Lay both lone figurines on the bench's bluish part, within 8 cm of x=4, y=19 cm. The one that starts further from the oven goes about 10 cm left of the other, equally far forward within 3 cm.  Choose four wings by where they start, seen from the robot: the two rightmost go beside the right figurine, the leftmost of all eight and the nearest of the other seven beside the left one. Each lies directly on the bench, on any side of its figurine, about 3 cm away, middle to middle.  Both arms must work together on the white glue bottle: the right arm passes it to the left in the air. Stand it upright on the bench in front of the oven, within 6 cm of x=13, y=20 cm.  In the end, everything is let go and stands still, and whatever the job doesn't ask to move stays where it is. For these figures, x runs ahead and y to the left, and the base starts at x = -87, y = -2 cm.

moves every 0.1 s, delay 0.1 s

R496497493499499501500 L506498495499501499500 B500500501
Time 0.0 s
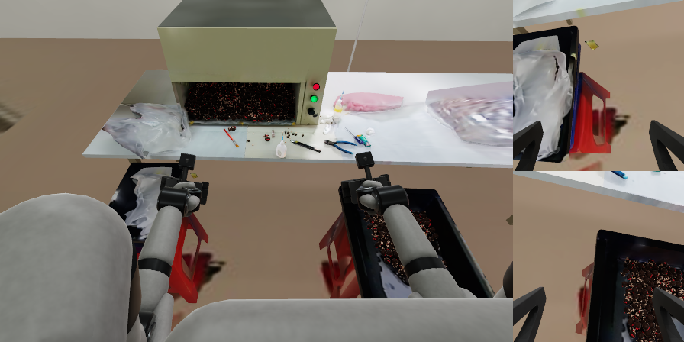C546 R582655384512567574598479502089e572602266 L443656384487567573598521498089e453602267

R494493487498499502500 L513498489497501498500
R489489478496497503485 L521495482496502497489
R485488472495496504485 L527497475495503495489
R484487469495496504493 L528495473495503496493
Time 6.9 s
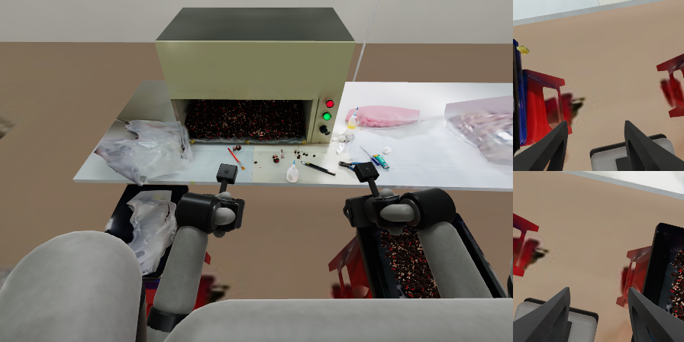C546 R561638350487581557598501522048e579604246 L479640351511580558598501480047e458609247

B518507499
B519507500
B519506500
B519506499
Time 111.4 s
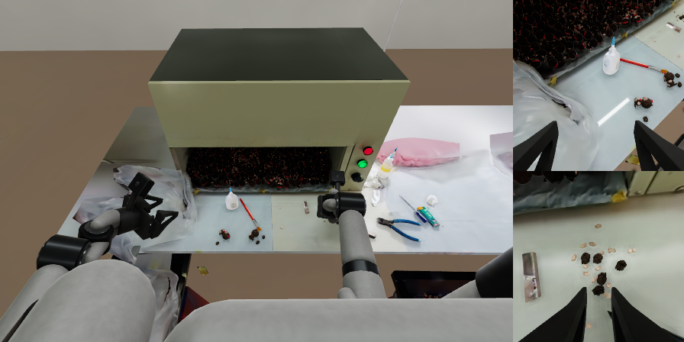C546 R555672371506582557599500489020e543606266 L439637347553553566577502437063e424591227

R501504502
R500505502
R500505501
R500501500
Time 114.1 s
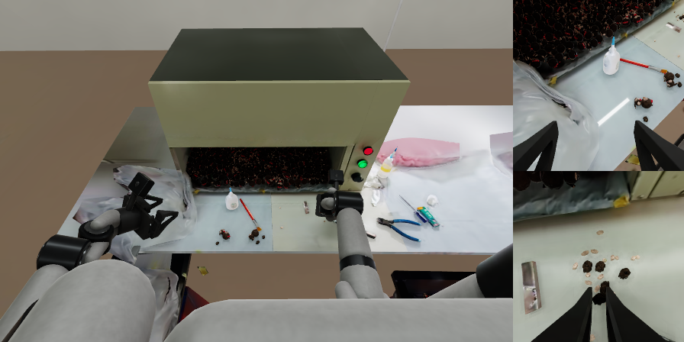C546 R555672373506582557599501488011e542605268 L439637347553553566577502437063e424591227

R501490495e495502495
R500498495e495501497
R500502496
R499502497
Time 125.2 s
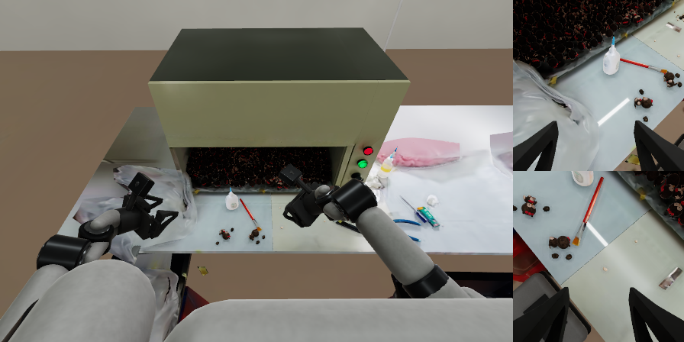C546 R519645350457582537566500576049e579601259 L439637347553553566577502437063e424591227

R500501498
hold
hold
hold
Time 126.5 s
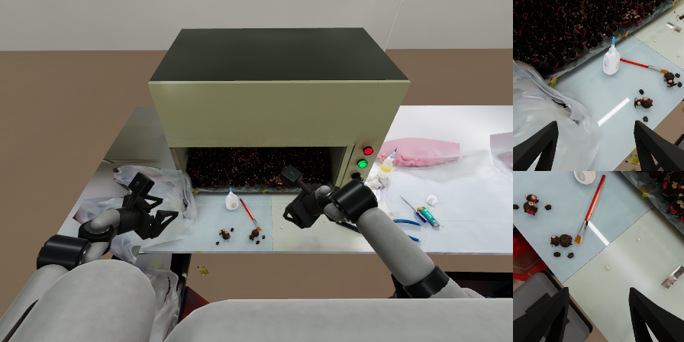C546 R519645349456582537566501576049e579601259 L439637347553553566577502437063e424591227

done
